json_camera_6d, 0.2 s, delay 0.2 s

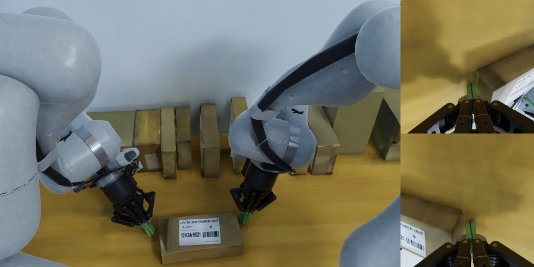R 112 216 1095, -28 86 43, 91 9 41, 0. L -127 239 1066, 52 80 29, 85 -49 -18, 0. Camera 892, 0 -77 -64
{"right": {"position": [0.112, 0.216, 1.095], "rotation": [-0.309, -0.506, 0.805, 0.909, 0.091, 0.406], "gripper": 0.000}, "left": {"position": [-0.127, 0.239, 1.066], "rotation": [0.005, -0.345, 0.938, 0.855, -0.486, -0.183], "gripper": 0.000}}

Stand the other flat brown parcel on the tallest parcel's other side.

{"right": {"position": [0.114, 0.215, 1.092], "rotation": [-0.311, -0.509, 0.803, 0.910, 0.085, 0.406], "gripper": 0.000}, "left": {"position": [-0.126, 0.239, 1.066], "rotation": [0.006, -0.345, 0.939, 0.853, -0.488, -0.184], "gripper": 0.000}}
